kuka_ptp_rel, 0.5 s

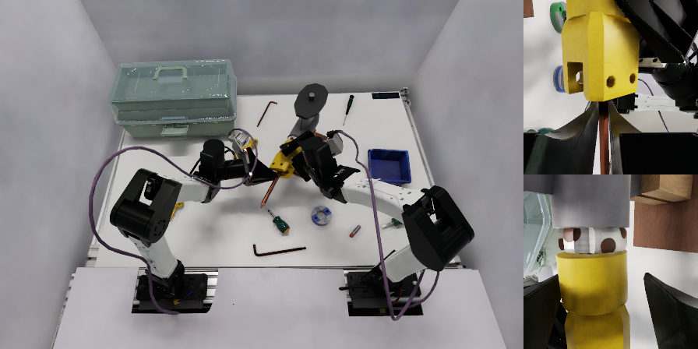R joints 37 88 50 7 20 74, 367 -54 144, 84 22 -49, -31 -56 -77, 81. L joints -25 100 41 44 52 -69, 291 5 150, 23 -96 -17, -12 -20 97, 10. Camera -167 25 946, 50 2 -87, -1 -100 -2

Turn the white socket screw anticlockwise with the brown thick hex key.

R: PTP_REL {A1 0.04, A2 0.02, A3 -0.12, A4 0.23, A5 0.04, A6 0.00}
R: GRIP(81.3)
L: GRIP(0.0)
